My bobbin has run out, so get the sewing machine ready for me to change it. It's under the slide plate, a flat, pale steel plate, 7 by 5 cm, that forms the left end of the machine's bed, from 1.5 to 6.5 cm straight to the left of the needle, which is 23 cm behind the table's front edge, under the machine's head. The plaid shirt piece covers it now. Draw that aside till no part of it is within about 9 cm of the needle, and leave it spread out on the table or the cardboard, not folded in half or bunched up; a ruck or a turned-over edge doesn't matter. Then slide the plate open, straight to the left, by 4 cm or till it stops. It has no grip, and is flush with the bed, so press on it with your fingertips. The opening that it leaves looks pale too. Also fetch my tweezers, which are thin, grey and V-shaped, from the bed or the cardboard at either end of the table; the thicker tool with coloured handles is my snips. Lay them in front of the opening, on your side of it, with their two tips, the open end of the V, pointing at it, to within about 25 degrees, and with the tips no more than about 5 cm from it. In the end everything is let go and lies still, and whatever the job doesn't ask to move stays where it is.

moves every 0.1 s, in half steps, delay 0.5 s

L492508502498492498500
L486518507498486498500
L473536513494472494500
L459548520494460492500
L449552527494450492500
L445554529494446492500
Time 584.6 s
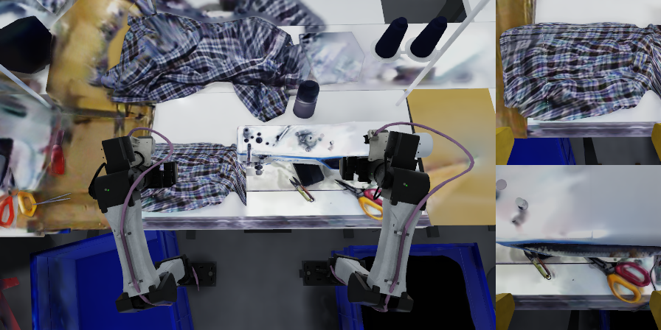C571 R573709319499588548600500501094 L428711317502590545600496502094

L445552531494444494500
L443552531494444494500
L443552529494444494500
L441554527494442494500
L441556527494442494500
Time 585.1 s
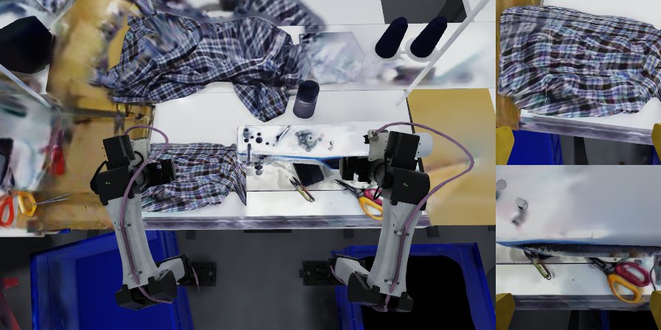C571 R573709319499588548600500501094 L422721319498593537596492526094

L443556525494442494500
L443556525494442494500
L443556523494442494500
L443556521492442494500
L443558519492442494500
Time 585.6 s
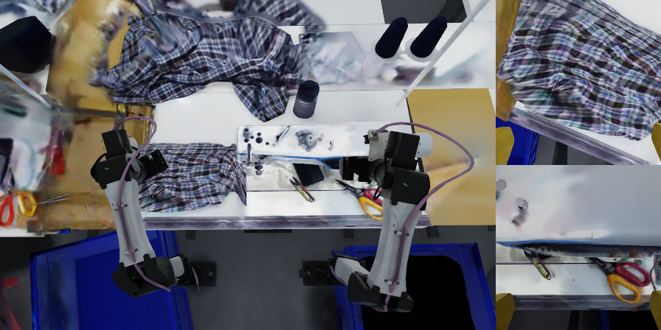C571 R573709319499588548600500501094 L413733324492595529583490556094

L443556519492442494500
L443552521492442494500
L443548523492442496500
L441544525494444496500
L445542523494446498500
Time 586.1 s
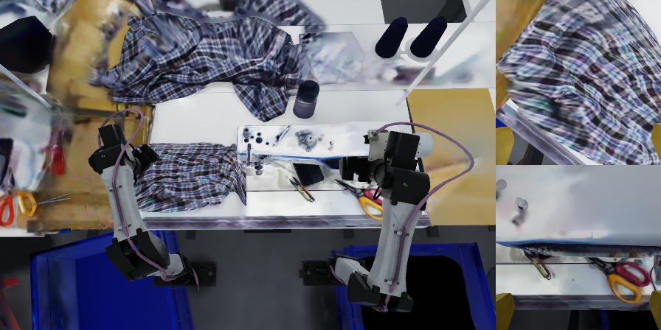C571 R573709319499588548600500501094 L404745328490598518559491580094

L449540517492450498500
L457530512494458498500
L462524510494462500500
L468518506494468500500
L472516503494472500500
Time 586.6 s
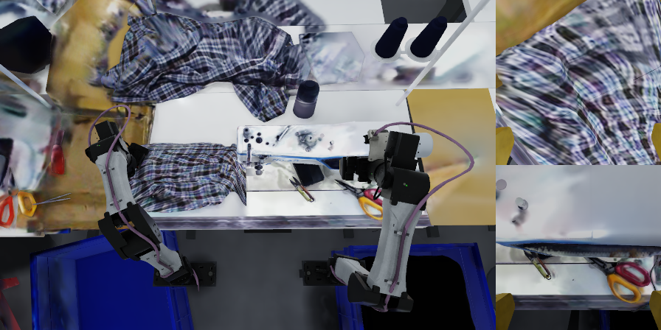C571 R573709319499588548600500501094 L396757332491599508531495595094

L474516499492476500500
L476516495492478500500
L480512495492482500500
L480512493492484500500
L480512495492484500500
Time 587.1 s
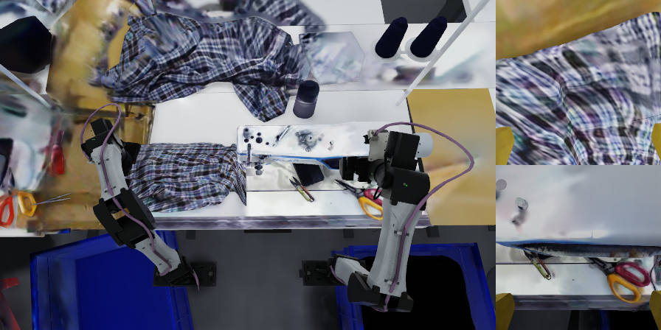C571 R573709319499588548600500501094 L391762335492600505513496599094

L480510493492484500500
L484508491492488500500
L487504489492492500500
L491502486492494500500
L491502486492494500500
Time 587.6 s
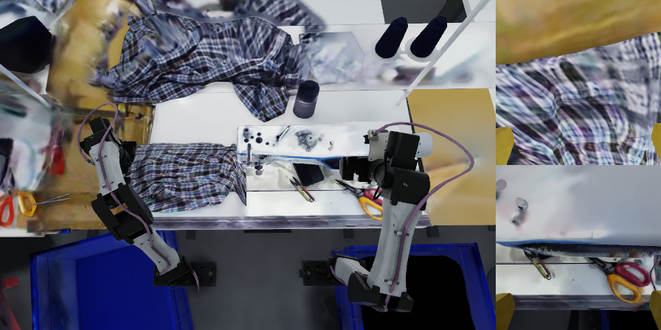C571 R573709319499588548600500501094 L389764337492600503504497600094

L491502486492494500500
L491502486492494500500
L491502488494496502500
L496502490
L498500494
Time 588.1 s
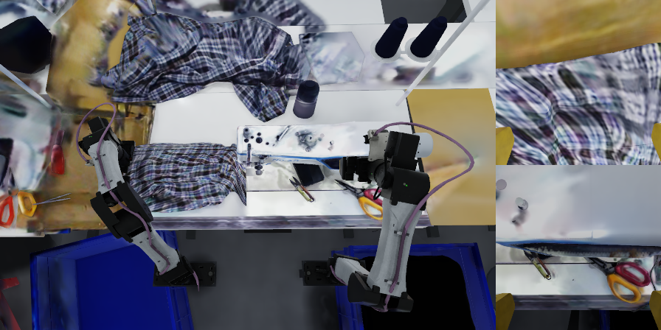C571 R573709319499588548600500501094 L388765337492600503502497600094

L500502498
hold
hold
hold
L500520500
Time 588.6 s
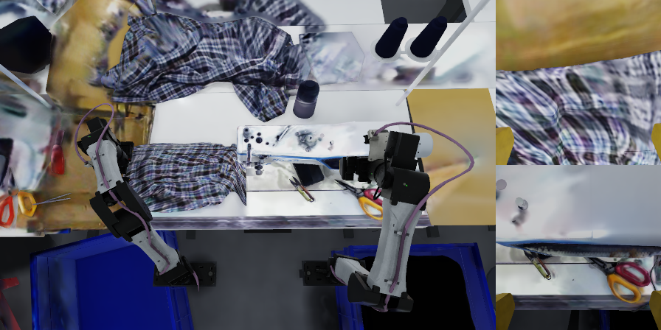C571 R573709319499588548600500501094 L387765336492600500500500600094

L500538500
L500558500
L498568500
L494566504
L494560508
L492552510
L494548508
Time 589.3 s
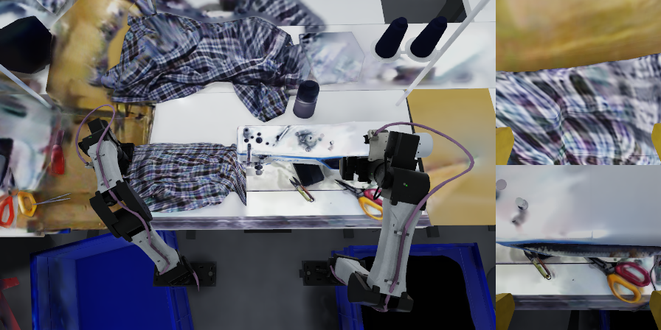C571 R573709319499588548600500501094 L387768335492600498500502600094

L496534506
L498524504
L490522498
L478520495
L452518496
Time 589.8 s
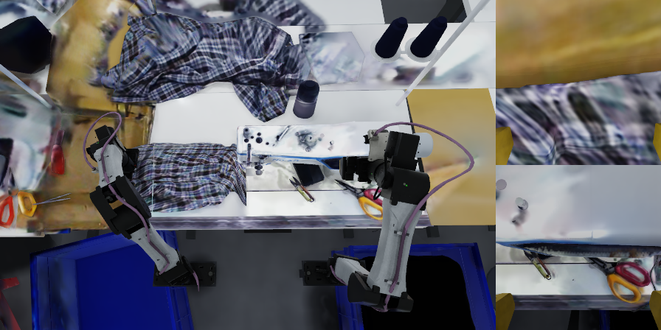C571 R573709319499588548600500501094 L387779335492600499499501600094

L430518497
L420514498498504496500
L420512496498508496500
L418512496498508496500
L420514496498506498500
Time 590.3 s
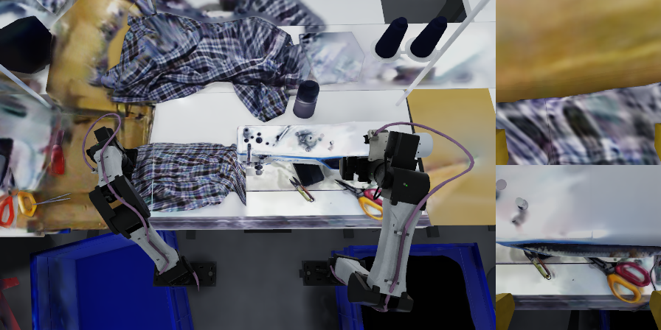C571 R573709319499588548600500501094 L383780336490600501498499600094

L422510496498508498500
L426502500498510498500
L436504497496510498500
L448504495496508496500
L486486491494508494500
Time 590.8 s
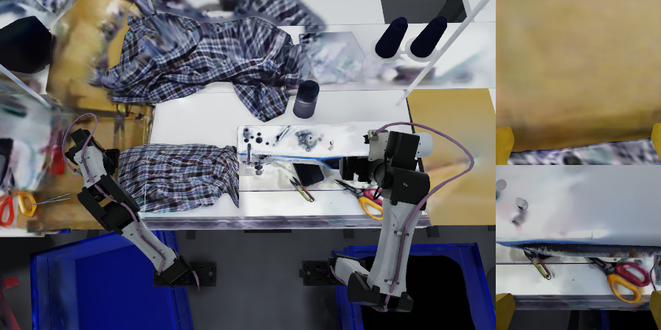C571 R573709319499588548600500501094 L365782336491600500496499600094

L512466491496508494500
L532444494496508496500
L536424502500508498500
L532408506504506502500
L531396513506506506500
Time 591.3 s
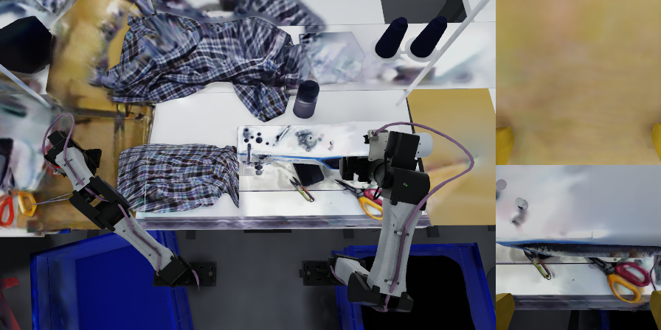C571 R573709319499588548600500501094 L350782336490600501496498600094

L523410515508506506500
L517432513506504506500
L510456508506502504500
L510466508504502504500
L508466510506502504500
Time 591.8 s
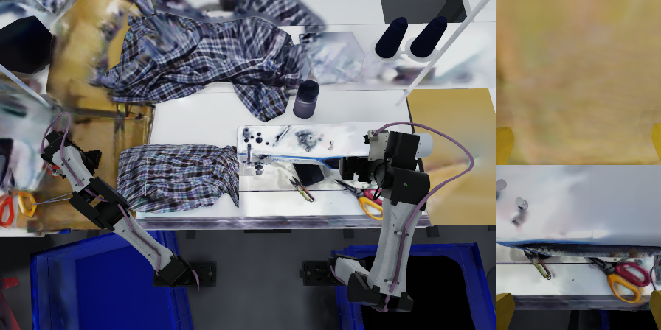C571 R573709319499588548600500501094 L355776334495600497498503600094

L506466510506502504500
L506468510506502506500
L504472510506502504500
L502484506
hold
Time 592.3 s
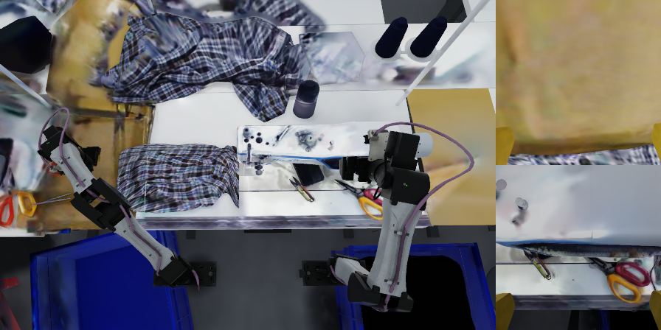C571 R573709319499588548600500501094 L356771334494600497498503600094

L498510500
L500510500
L498508500
L500508500
L500508500
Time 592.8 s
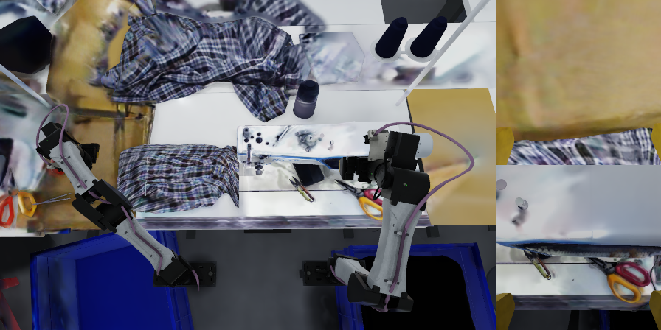C571 R573709319499588548600500501094 L357766335492600500499500600094

L500508502
L500508502
L500508500
L500508500
L516510501
L532512500
L556516497
L570500503
L575480510508500508500
L571472515511498511500
L567480513510496510500
L567490509508494508500
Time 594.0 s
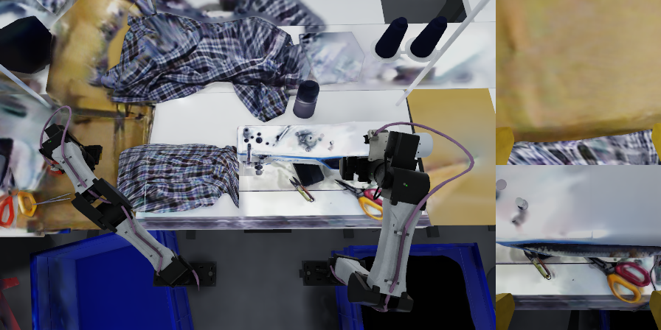C571 R573709319499588548600500501094 L361772334496600496500504600094

L560504505506494508500
L554512505506494508500
L532522506506494508500
L512532505506494508500
L502532500504494506500
